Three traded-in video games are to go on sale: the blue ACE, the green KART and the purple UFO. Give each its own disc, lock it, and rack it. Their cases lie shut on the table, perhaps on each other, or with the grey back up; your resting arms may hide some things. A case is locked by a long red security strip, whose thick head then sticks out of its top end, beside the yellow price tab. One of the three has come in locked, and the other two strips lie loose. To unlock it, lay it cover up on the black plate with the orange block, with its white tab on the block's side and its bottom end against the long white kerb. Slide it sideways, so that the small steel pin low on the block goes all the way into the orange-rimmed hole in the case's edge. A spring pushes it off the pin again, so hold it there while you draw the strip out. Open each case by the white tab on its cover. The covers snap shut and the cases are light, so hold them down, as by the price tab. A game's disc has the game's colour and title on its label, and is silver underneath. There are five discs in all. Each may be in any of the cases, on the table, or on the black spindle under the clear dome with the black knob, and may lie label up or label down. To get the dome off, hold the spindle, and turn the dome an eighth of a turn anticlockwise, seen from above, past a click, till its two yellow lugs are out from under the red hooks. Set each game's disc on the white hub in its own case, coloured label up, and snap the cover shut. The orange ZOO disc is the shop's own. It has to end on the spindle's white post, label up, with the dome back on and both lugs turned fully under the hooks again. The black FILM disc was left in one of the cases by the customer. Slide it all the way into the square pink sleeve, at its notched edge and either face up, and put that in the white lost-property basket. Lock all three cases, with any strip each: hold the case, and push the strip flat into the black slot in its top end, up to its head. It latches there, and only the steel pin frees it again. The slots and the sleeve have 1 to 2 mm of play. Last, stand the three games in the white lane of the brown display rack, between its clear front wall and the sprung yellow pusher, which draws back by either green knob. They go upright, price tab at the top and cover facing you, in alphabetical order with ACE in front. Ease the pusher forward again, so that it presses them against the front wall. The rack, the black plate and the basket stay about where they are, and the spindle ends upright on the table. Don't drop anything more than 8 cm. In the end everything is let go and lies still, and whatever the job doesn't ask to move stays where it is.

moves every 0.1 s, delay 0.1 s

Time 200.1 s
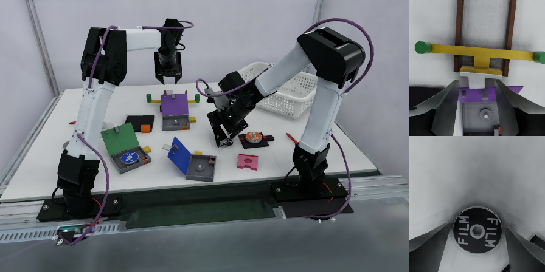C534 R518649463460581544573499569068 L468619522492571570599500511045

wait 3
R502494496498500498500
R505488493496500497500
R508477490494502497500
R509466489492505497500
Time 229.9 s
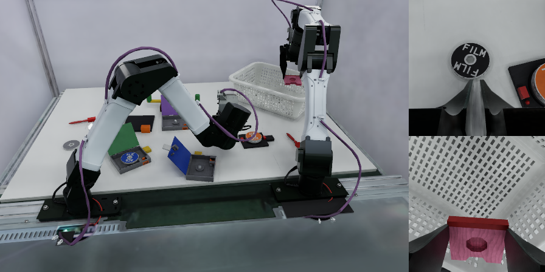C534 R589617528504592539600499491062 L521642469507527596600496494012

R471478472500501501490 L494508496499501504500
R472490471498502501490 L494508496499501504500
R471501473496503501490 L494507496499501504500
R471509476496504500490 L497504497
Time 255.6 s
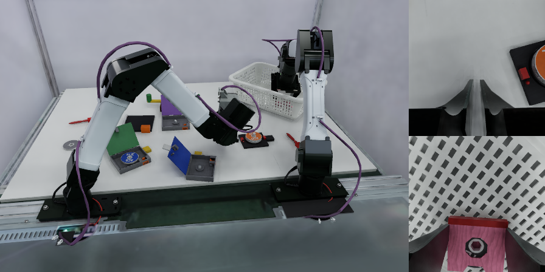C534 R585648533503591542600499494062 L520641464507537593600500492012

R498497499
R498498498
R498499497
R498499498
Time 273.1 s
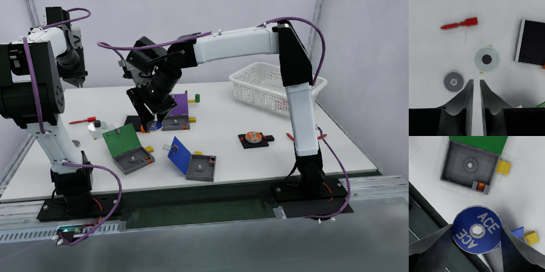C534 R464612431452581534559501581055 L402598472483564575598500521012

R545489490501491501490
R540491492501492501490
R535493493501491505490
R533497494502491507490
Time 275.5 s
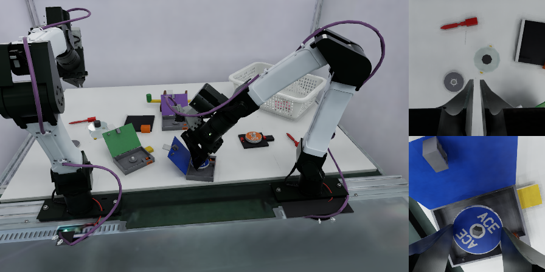C534 R496643427446580526545501589055 L402598472483564575598500521012

R496502502
R495499502
R496499501
R497499501
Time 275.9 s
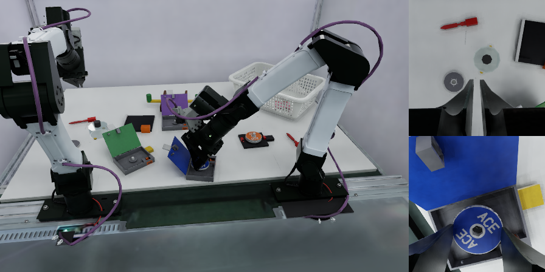C534 R496644427446580526545501589055 L402598472483564575598500521012

R497499501
R498499501
hold
hold
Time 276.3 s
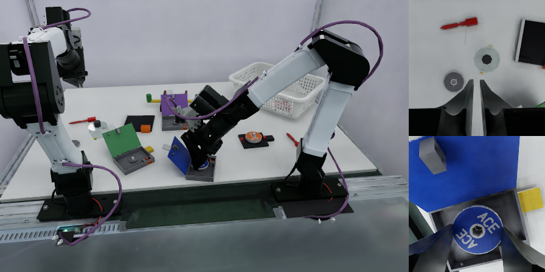C534 R495644427445579526544501590055 L402598472483564575598500521012

hold
hold
R501504500499500498490
R502507499499500497490
R502507499499500497490
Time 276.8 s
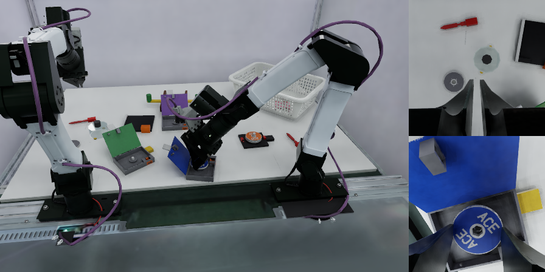C534 R495644427445579526543500590055 L402598472483564575598500521012

R502507499499500497490
R502506499
R503508499499500497490
R502506499
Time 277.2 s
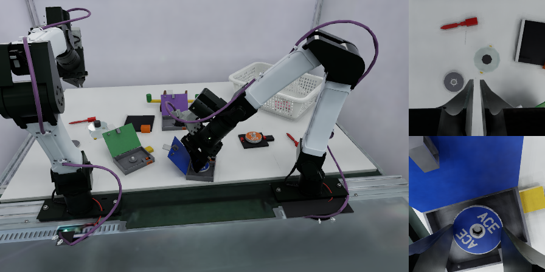C534 R496647427447581525543500590055 L402598472483564575598500521012

R502505499
R502502499
hold
hold
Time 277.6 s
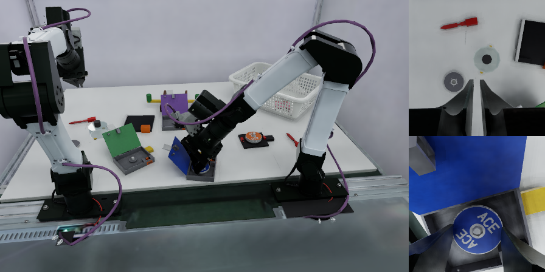C534 R496648427448582525543500590055 L402598472483564575598500521012

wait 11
R501500499500500499514
R501500499500500499514
R501500499500500499514
hold
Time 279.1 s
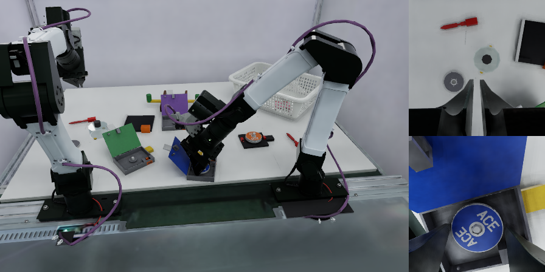C534 R497648427449583525543500590067 L402598472483564575598500521012

R497499501
R497498501
R497498501
R500495500500500500500 L495506497498497499514
R502492499499500499500 L490512494496494498514
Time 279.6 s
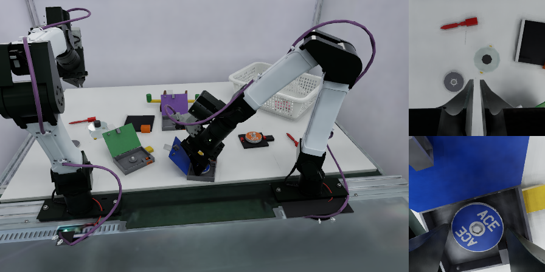C534 R497648427449583524543500590068 L402598472483564575598500521014

R503486499 L483524493495491498524
R502479500 L478535493494489497515
R500478500 L481532496495490498510
R496478501501500503500 L481532499496490498515
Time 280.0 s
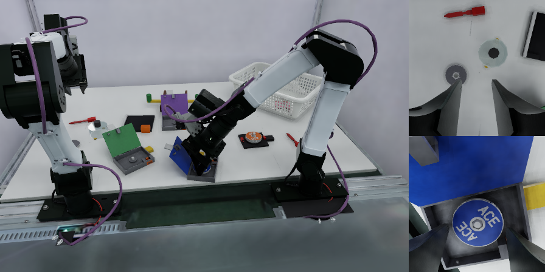C534 R499647426452585523543499590068 L399606469480569570596500528039

R493481502501500504500 L481530501498491499514
R492483502501500504500 L479536499498490498510
R492485503501500505500 L478540498497490498515
R492486502501500505500 L480541498497490498514
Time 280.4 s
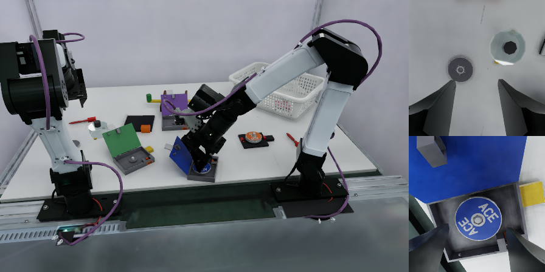C534 R498644426452584523543499590068 L394617466476574563593499536055

R493488502501500504500 L480539499497491499510
R493488501501500504500 L484527502499493500500
R493488502501500504500 L486524502499493500515
R493489502501500504500 L488522502500494500514
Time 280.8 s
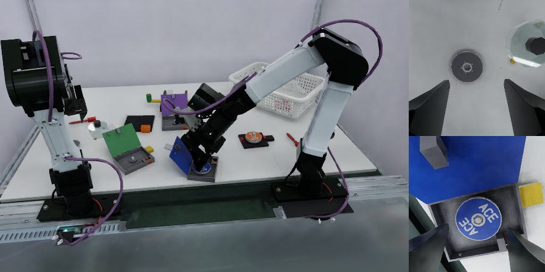C534 R498643426452584523543499590068 L390630463474578556590499543069

R494490502501500504500 L489524500499494500510
R496493501501500503500 L489524498498495500500
R498496500 L491517500499496500500
R498499500 L491513501500496500500
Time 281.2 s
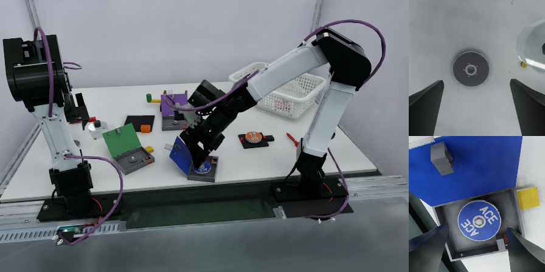C534 R497641427449583524543500590068 L388637462473580553589499546081

L493511502501497501500
L494511501500497500500
L495511501
L494510501
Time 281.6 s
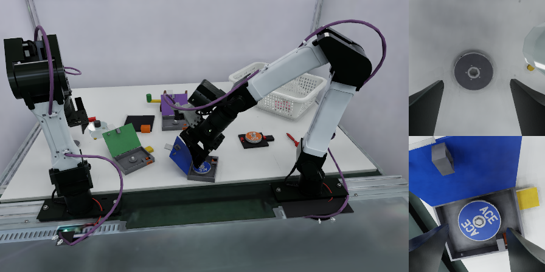C534 R497641427449582524543500590068 L387640462473581552588499547081

L495511500499497500500
L496509500
L496506501
L496504501
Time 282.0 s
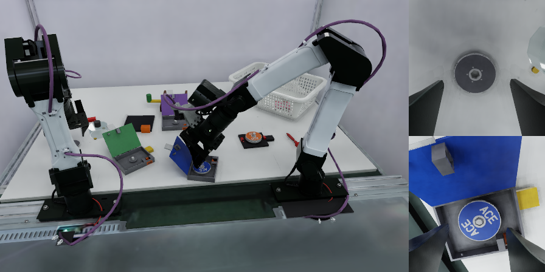C534 R497641427449582524543500590068 L387643461472581551588499548081

L496503501
L496503501
L497504500
L497503500
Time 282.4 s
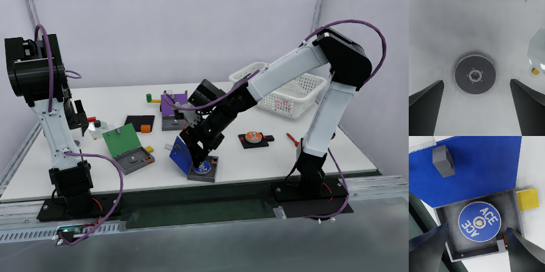C534 R496640427448582524543500590068 L386643461472581551587499548081

L498502500
hold
hold
hold
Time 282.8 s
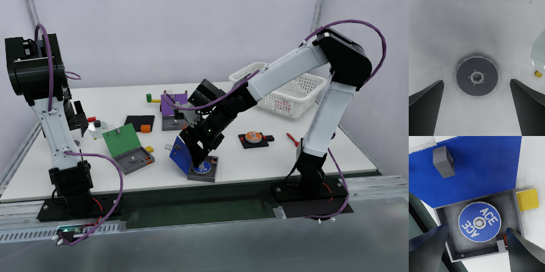C534 R496640427448582524543500590068 L386644461471581551587500550081

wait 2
L500505500
L500509501501501500500
L500512501
L500508502
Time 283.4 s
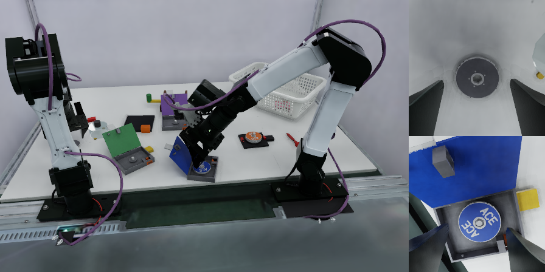C534 R496641427448582524543500590068 L386646461471581550587500550081

L500505504
L500504504
L501506502
L502508501500501500500
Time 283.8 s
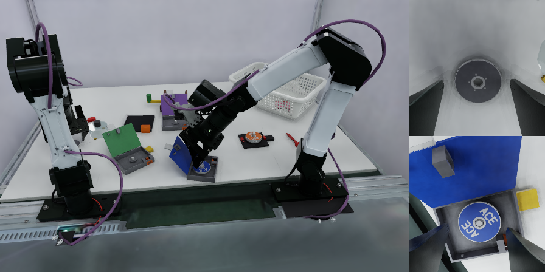C534 R496641427449582524543500590068 L386648461471581551587500550081

L501506502
L501504502
L503504499
L504504498
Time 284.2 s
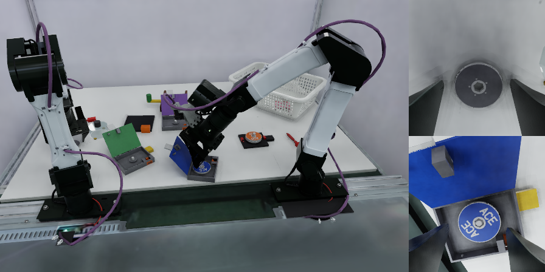C534 R496641427449582525543500590068 L385649462470580552586500550081

L504504498
L504504497
L504504497
L503504497
L503504497
L503504497
L503504497
L502504497
L502504497
L502504497
L502504497498500499460
L502504497498500499460
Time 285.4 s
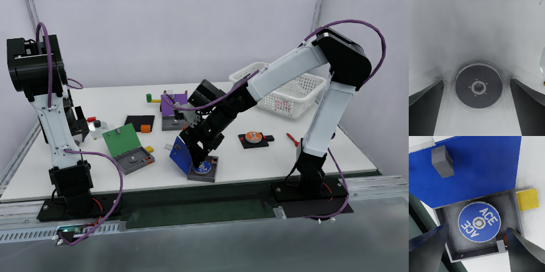C534 R496641427449582525543500590068 L385649462470580552586500550076

L502504496498500499460
L503504496498500499460
L503504496498501499460
L503504496498501499460
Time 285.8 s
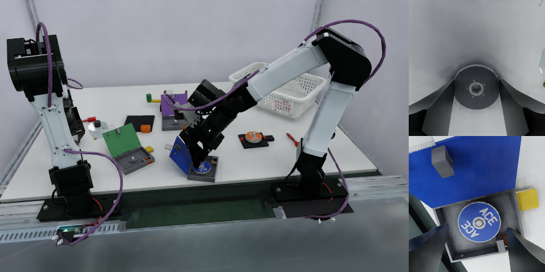C534 R496641427449582525543500590068 L385649462470580552586500550054

R501493502498502502500 L504500493496501498490
R502486504496504503500 L505497490495500498490
R499475511494508510500 L505489490495500498490
R495465517493512516500 L505482490495500498490
R494461521492514521500 L507471490495500496490
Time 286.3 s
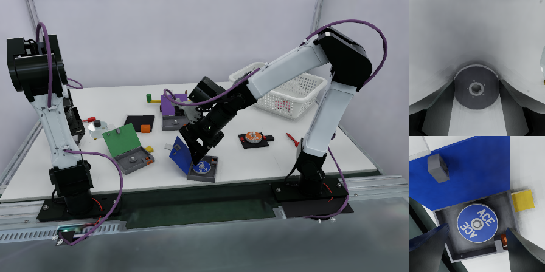C534 R496638429447581526547503588068 L385649461470581550586500550054

R492462522491514523500 L508460495497501495490
R491467521491512523500 L512447503502500492490
R491472519492511522500 L516441509506499489490
R492478514493509520500 L519446508507499487490
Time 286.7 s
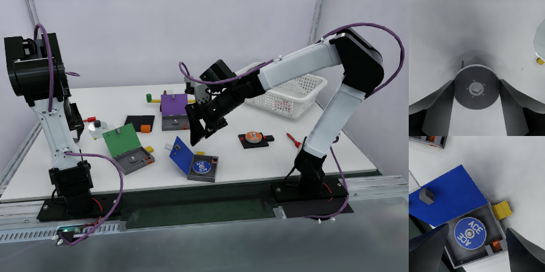C534 R495628438437571531560518578068 L388642458475586545586498550054

R493480513493508520500 L523449510508498484490
R495483515493508520500 L526451513509498482490
R497486513493507518500 L525454514510498483490
R496483516493508520500 L528454517510498481490
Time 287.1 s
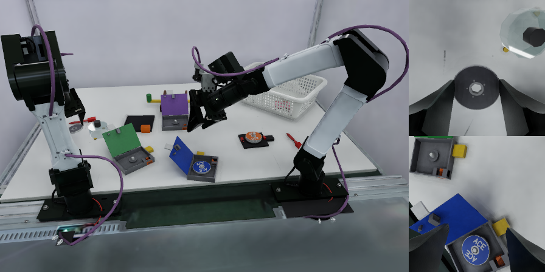C534 R493622445430562536564532570068 L394631461486586548584484552054

R494480518493508523500 L533455517510497478490
R494477523493509526500 L537457519509497475490
R494476525494510528500 L540460520508497473490
R493475525494509529500 L543466519506498471490
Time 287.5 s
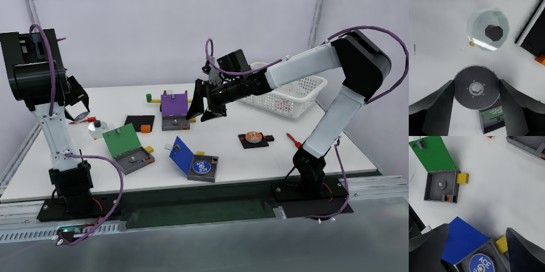C534 R492617454424550542565548559068 L401622465500585553576466555054

R491476525494508530500 L544471518504498470490
R491478526495507529500 L543473517502498470490
R492479525495506529500 L542473518501499471490
R492479524496505528500 L541473518501499473490
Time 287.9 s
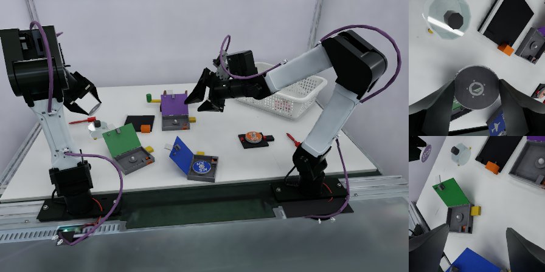C534 R491611464420533550557567548068 L411619469520582553562448558054

R492477523497504528500 L540474517501499474490
R492478523498504527500 L539474515500499475490
R493478522499503527500 L538474516499499475490
R491480523500503527500 L540474517497500473490
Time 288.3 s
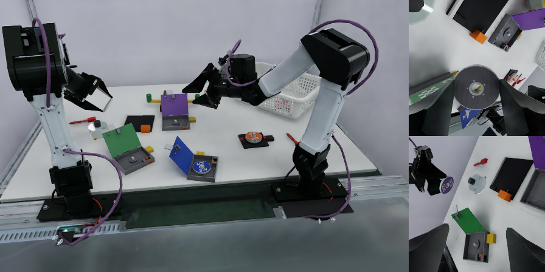C534 R488608473419516556544581540068 L422618472537579550547438563054

R490480525500503527500 L542475517496500472490
R484483522501502523500 L544475517494500471490
R480480520502502520500 L545475517493500471490
R479476514504500516500 L545474518492500472490
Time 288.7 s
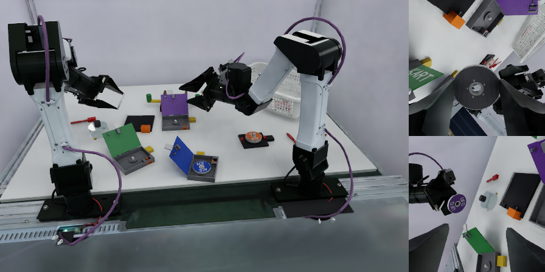C534 R484610481419505559530589533068 L432618475554573543530436571054

R481478507505500513500 L545474519492500472490
R488482501504499509500 L545474519491501473490
R493487498504499506500 L545474519490501473490
R498489498503499504500 L547474519489502473490
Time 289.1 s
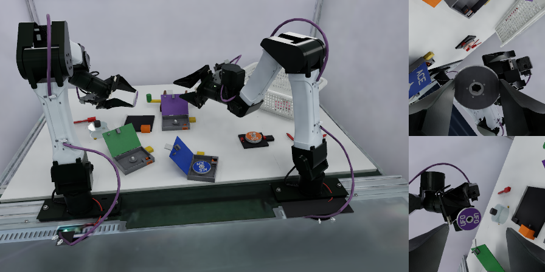C534 R479608485420496560521592534068 L445618478569565533514443581054

R499489499503500503500 L549474518488502474490
R499491499503500503500 L536474514493502480490
R499491499503500502500 L533474512494502483490
R499492498503499502500 L529474511496502485490
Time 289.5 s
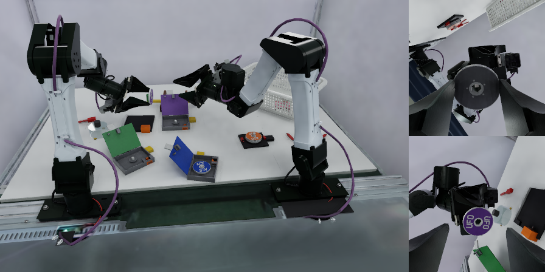C534 R479606485420494560520592535068 L457618481580555523505456590054

R499495498 L530475511496502486490
R500497498 L529477509497503487490
R499498498 L521477508499503489490
L517476507501502491490
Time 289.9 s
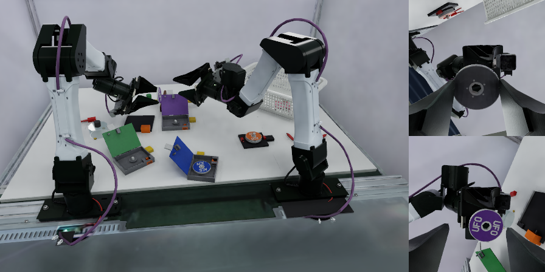C534 R479605485420492560518591537068 L465618482584550518502464593054

L515476506503502492490
L517476505503503493490
L518477503503504493490
L517479502503504493490
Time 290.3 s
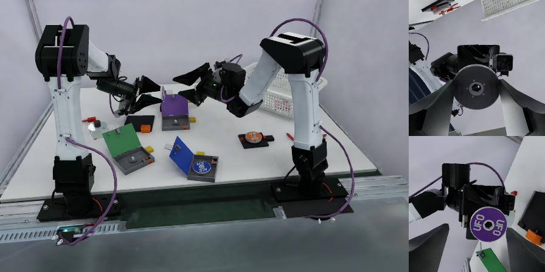C534 R479605485420492560518591537068 L468617483586549517500466594054

L516479503503503493490
L514479503503503493490
L511480502503503494490
L509481501503503494490
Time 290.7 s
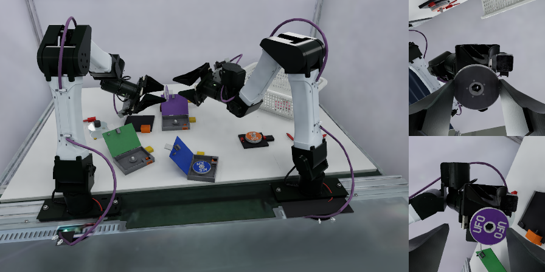C534 R479605485420492560518591537068 L470617484587547517500467594054

L507481501503503495490
L507481500504503495490
L507481500504503495490
L507482500504503495490
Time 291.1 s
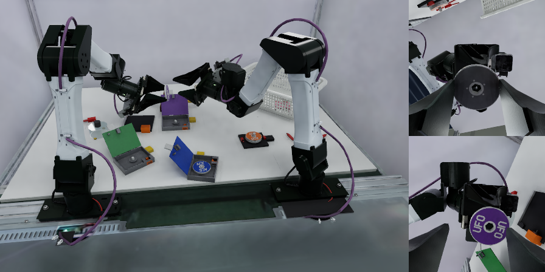C534 R479605485420492560518591537068 L471617484587547517500467594054

L506483500504503495490
L504485501504502497490
L502488502503501498490
L501492501
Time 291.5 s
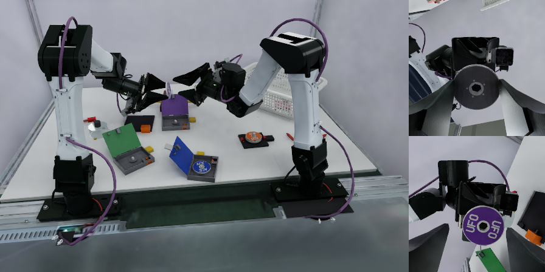C534 R479605485420492560518591537068 L472614484589543515501466594054

L500495500
L500497499
L500497499
L500498499
L500498499
hold
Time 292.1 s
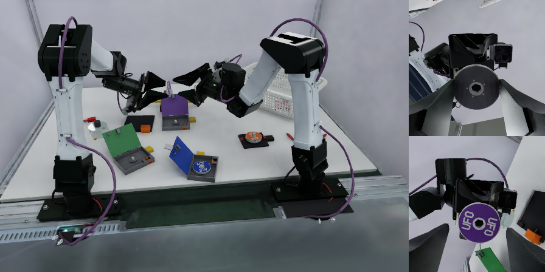C534 R479605485420492560519591537068 L473613484589542515501465594054

hold
hold
L499502500
L499502500
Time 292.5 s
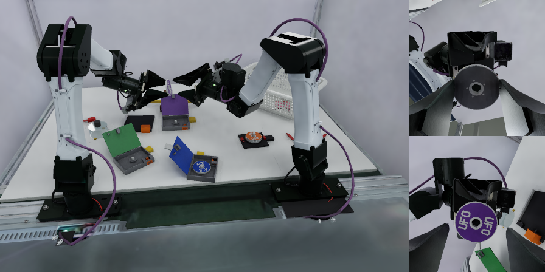C534 R479605485420492560519591537068 L473612484589542516501464593054

L500502500
R495500501 L499502500
R491500501 L499502500
R488501501500501499500 L500502500
R491506501 L500502500
R492511502498502498500 L500502500
R493513504498503497500 L500502500
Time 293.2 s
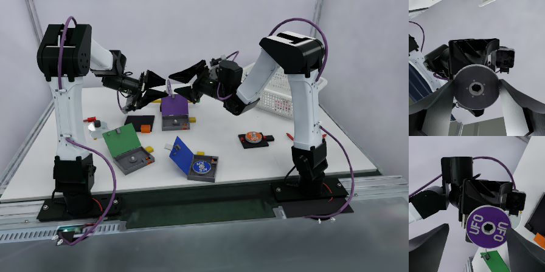C534 R475602484419490557516590539068 L473612484589542516501464593054

R492513505498503498500 L500502500
R491514504498502497500 L500502500
R493516505497502497500 L500502500
R496516505497503497500
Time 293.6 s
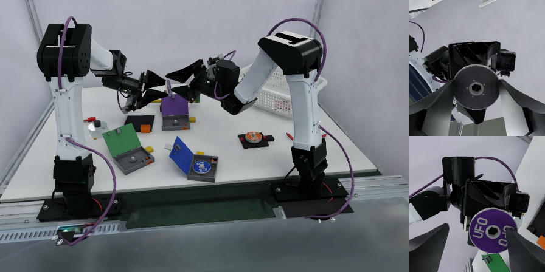C534 R473601484419489558516590540068 L473612484589542516501464593054

R496516504497502498500
R497515503498502498500
R497515503498501498500
R497514502498501498500
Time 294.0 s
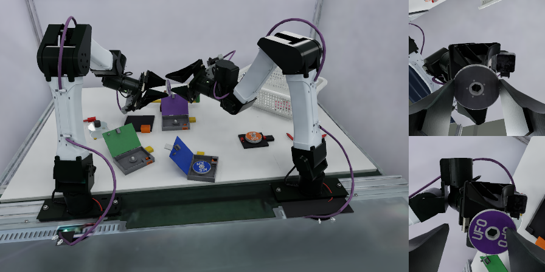C534 R473601484420490558517590540068 L472612484589543516500464593054

R497514502498501498500
R497513501498501498500
R498510499 L501499498
R498505498 L501498498
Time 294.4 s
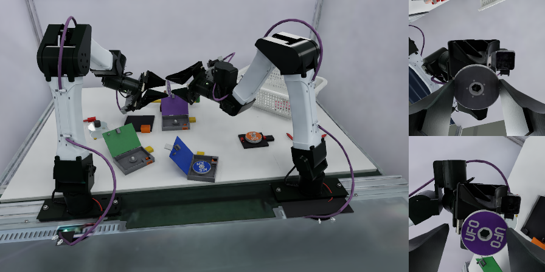C534 R473604486421491560519591538068 L472613485588544517500464593054

R499502498 L501499498
R502498502
R503498503
R503498502 L499502500
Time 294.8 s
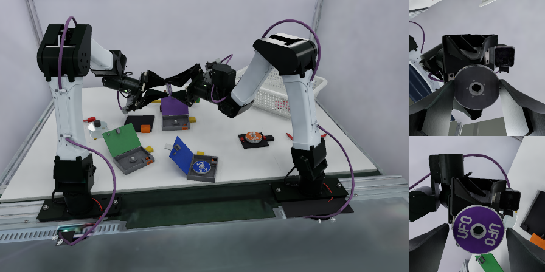C534 R471605484420492559519591537068 L473612484589542516501464593054

R502498501 L499502500
R501498500 L499502500
R501498500 L499502500
R501498500 L499502501
R501498500
R501498500
R503498502
R505497504
R506497505
R505497505
R503496502
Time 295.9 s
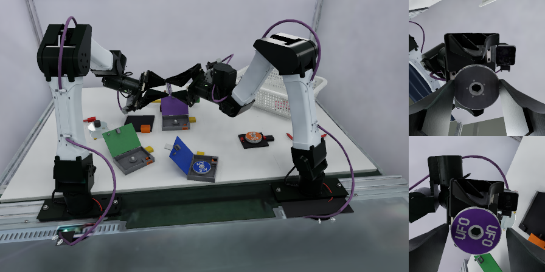C534 R472606485420493560520591537068 L473612484589542516501464593054

R501496500
R501496500
R501496500
R501496500
R501496500
R501496500
R501496500
R501496500
